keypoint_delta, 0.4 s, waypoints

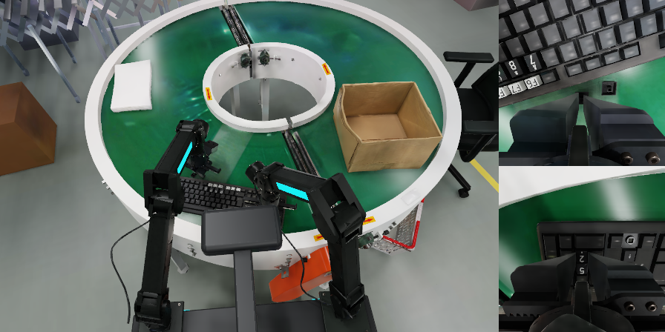R 39 935 450, -1 100 3, -98 -1 20, 15. L -202 939 615, -1 100 0, -87 -1 49, 3. Camera 961, -2 82 57, 100 3 0

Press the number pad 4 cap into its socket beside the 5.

R507478500499504500470497507 L484449480546498527539494533
